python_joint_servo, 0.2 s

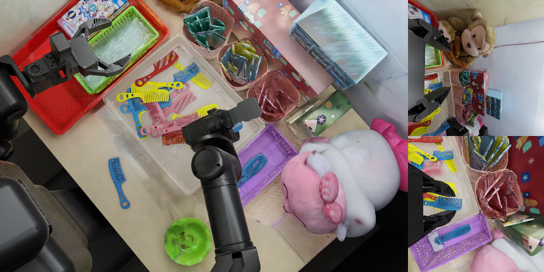R joints -96 -34 104 -96 -159 7 -71, 533 -117 103, 31 -10 -94, -28 -96 0, 39. L joints 3 9 9 -158 16 77 -4, 469 221 226, 94 -17 -29, -17 -98 1, 94. Camera 400 -159 1262, 5 6 -100, 76 -66 0
right.servo_j([-1.675, -0.601, 1.823, -1.677, -2.767, 0.124, -1.246])
right.gripper.move(0.039)
left.servo_j([0.049, 0.149, 0.164, -2.751, 0.286, 1.343, -0.069])
left.gripper.move(0.094)

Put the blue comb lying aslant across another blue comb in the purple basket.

right.servo_j([-1.690, -0.626, 1.823, -1.681, -2.767, 0.172, -1.236])
right.gripper.move(0.026)
